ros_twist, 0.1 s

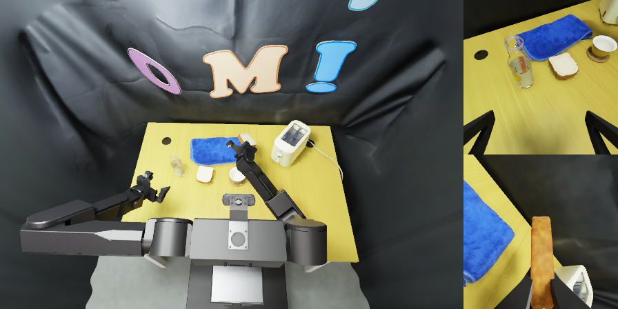R 544 -42 215, 92 -7 -38, 28 -57 77, 11. L 317 361 217, 71 -41 -57, -50 -86 -1, 99. Camera -177 4 1264, 53 2 -85, 2 -100 -1

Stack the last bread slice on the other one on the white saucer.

right_twist: {linear: {x: -0.084, y: 0.190, z: -0.048}, angular: {x: -0.53, y: -0.07, z: 0.92}}
right_gripper: {position: 0.009}
left_twist: {linear: {x: 0.000, y: 0.000, z: 0.000}, angular: {x: 0.00, y: 0.00, z: 0.00}}
left_gripper: {position: 0.100}
